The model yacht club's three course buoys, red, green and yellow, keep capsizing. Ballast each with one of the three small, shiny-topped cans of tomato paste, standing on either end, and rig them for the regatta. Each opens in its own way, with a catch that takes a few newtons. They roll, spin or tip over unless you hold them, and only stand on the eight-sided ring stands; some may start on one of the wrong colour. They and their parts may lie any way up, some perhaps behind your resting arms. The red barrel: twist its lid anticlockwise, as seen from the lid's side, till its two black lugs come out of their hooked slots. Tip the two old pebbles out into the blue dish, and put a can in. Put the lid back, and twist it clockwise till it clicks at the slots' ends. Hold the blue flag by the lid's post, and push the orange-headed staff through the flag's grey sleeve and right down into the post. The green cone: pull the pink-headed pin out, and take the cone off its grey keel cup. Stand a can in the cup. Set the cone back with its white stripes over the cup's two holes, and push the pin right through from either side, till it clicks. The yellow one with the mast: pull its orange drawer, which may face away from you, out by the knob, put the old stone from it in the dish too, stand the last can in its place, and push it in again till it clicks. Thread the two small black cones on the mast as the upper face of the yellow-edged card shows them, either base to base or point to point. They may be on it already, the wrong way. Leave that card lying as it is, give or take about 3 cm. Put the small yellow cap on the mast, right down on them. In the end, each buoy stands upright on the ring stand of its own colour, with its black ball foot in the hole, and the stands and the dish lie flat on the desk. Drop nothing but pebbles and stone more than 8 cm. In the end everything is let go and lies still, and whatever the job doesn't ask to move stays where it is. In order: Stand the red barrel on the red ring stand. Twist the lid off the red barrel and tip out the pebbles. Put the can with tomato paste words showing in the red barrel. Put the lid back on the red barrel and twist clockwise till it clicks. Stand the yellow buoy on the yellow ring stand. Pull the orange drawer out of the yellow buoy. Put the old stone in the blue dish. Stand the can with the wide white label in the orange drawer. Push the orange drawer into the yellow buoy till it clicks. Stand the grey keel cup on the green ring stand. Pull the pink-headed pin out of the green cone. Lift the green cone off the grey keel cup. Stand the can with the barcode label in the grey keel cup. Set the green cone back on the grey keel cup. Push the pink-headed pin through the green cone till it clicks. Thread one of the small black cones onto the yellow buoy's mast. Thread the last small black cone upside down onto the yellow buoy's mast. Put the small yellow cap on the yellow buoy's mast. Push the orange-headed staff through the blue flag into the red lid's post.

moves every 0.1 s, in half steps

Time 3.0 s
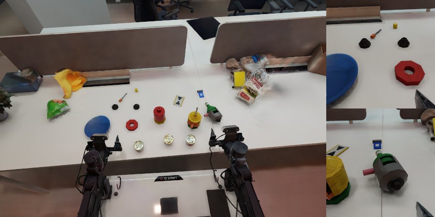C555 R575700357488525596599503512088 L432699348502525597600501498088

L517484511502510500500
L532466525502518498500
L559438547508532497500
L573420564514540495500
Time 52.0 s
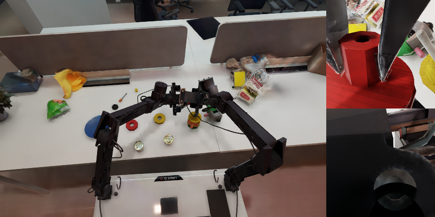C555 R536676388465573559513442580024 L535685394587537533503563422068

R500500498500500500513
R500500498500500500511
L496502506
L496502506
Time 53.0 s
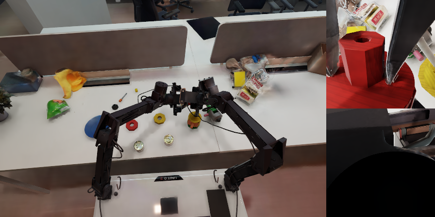C555 R536676388465573559510440580035 L535685394587537532502563422068

R498500500516468473500 L496502504
R498500500521460468500 L498502504
R498498500525454462500 L498502502
R498498500525450460500
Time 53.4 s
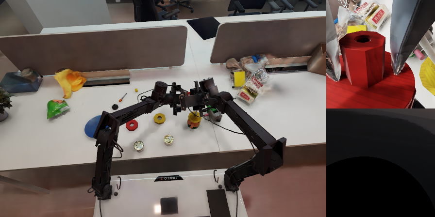C555 R537677388466573559478433571035 L535685394587537532502563422068

R496496500525452462500
R496496500523454466500
R496496500516472479500
R496496500509486491500
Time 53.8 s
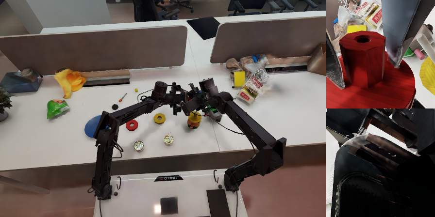C555 R537677388466573559451432555035 L535685394587537533502563422068

R496494502
R498494502
R498494502
R496494502
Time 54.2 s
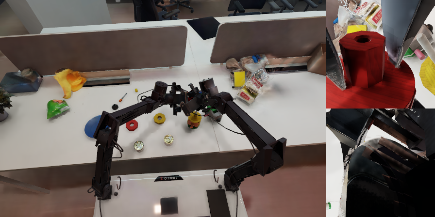C555 R537677388465573559450432554035 L535685394587537533502563422068

R498494502
R498496500
hold
hold
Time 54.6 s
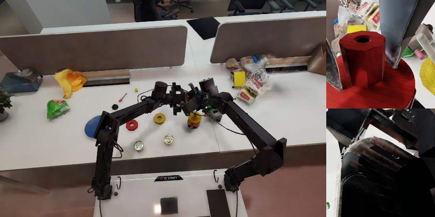C555 R536676388465572560450432554035 L535685394587537533502563422068

hold
hold
R500500500500500500465
R500500500500500500465
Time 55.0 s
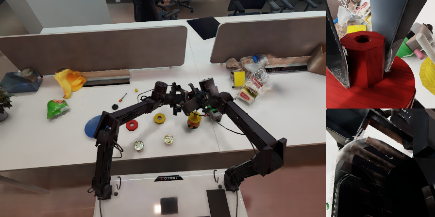C555 R536676388465572560450432553024 L535685394587537533502563422068

R500500500498500500477
R500500500498500500477
R500500500498500500477
hold
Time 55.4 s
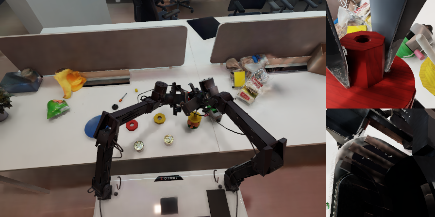C555 R536676388465572559450432554024 L535685394587537532502563422068

hold
hold
hold
R500500500498506506490
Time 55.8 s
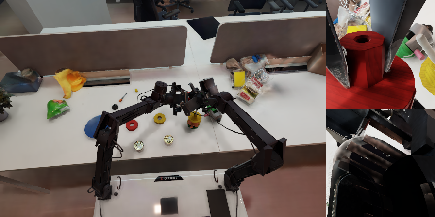C555 R536676388465573559450432554024 L535685394587537532502563422068

R500500500493512511490
R500500500493516513490
R500500500493514511490
R500500500495510508490
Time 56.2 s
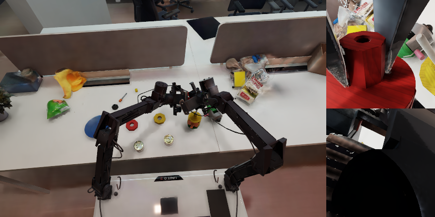C555 R536676388465573559458431559024 L535685394587537532502563422068

R500500500498506504490
R500500502500506504490
R500500502500506504490
R500498502500506504490
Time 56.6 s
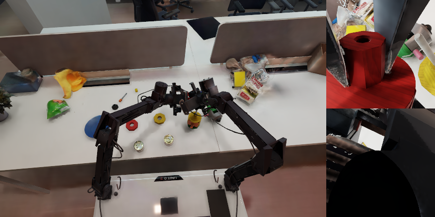C555 R536676388465573559459432560024 L535685394587537532502563422068

hold
hold
hold
hold
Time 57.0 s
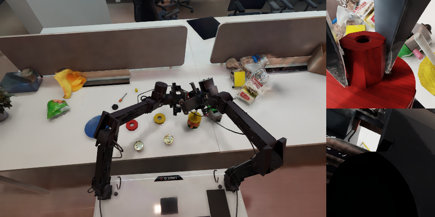C555 R536677388465573559460432561025 L535685394587537532502563422068

hold
hold
R500498500504494494490
R500498500507486491490
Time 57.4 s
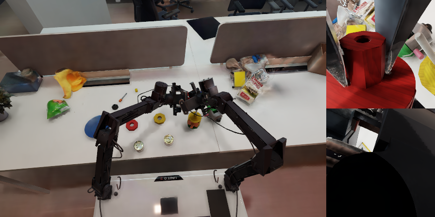C555 R536676388465572559460431561025 L535685394587537533502563423068

R500498500507488491514
R500502498505488490512
R500504496503490492510 L500504496
R500506494501490490500 L500504494
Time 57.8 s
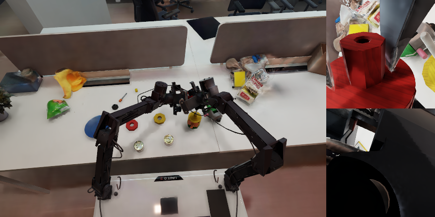C555 R536675389464571561460430559035 L535685395587536534504564423068

R500506494501490490500 L502504494
R500508494501490490500 L502502494
R500506494500494494500 L502500494
R500504496 L502500496
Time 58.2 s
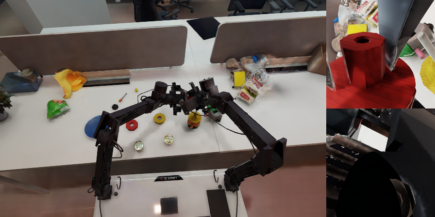C555 R536676388465572560456431557035 L535685394587537533503563422068

R509490485
R516474475
R518466471 L475510510496496496490
R516468475 L452522520491490493490
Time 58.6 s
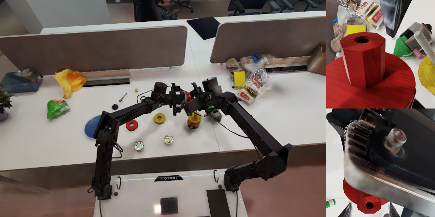C555 R539671384465572560455431556035 L533687394587537532504561421068

R509482485 L413534531483482487490
R504494494 L389538539479474482490
L375536530478472478490
L374536522478472476490
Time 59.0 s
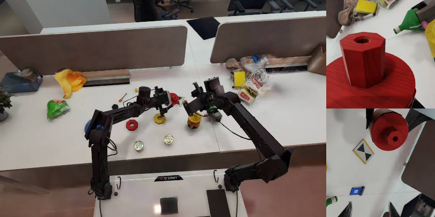C555 R539670383465572560455431557035 L511696400584534542523548415068

L373534504478474474490
L372532496480474474490
L373530482480474474490
L374530472480474472490
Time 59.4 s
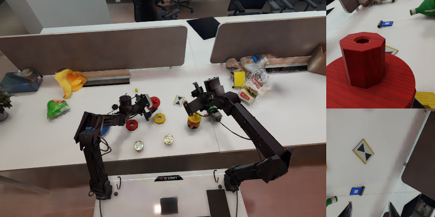C555 R539670383465572560455431557035 L486703398580529553545530416068

L379528454480474470490
L382528445480474470490
L395520436480476472490
L405516432482476473490
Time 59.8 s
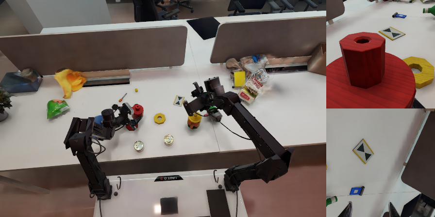C555 R539670383465572560455431557035 L466708388574524562561512422068

L432510442488482479490
L453506454491486483490
L480500474497494490490
L493500489
